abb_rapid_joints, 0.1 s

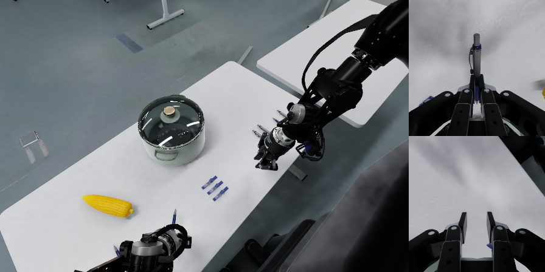R joints 93 -24 -40 105 121 -19 19, 304 -142 69, 16 18 -97, -76 65 0, 30. L joints -83 41 40 -103 -99 12 -11, 308 224 58, 24 -23 -94, 69 73 0, 8. Camera 166 219 725, 43 -36 -83, -64 -77 0
T_ROB_R: MoveAbsJ [93.2,-24.0,-40.3,104.6,120.6,-19.4,19.2], vmax, fine, tool0;
T_ROB_R: g_MoveTo 29.5;
T_ROB_L: MoveAbsJ [-82.7,40.7,39.7,-102.8,-99.3,12.2,-11.2], vmax, fine, tool0;
T_ROB_L: g_MoveTo 8.1;

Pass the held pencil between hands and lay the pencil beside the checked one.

T_ROB_R: MoveAbsJ [88.7,-32.8,-41.0,109.5,125.5,-9.3,26.4], vmax, fine, tool0;
T_ROB_R: g_MoveTo 30.2;
T_ROB_L: MoveAbsJ [-79.9,46.0,38.2,-103.1,-109.1,9.6,-17.4], vmax, fine, tool0;
T_ROB_L: g_MoveTo 0.0;
